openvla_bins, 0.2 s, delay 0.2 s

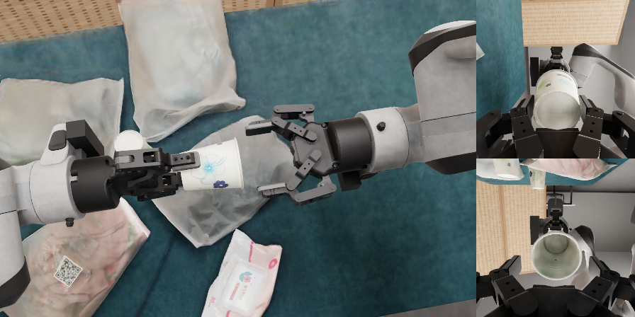R 25 2 601, -99 16 -6, 17 91 -38, 85. L -65 15 596, 99 -15 6, 0 -39 -92, 55. Camera 783, 0 -38 -92

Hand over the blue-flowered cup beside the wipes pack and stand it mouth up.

123 129 128 128 128 128 255 128 128 128 128 128 128 165
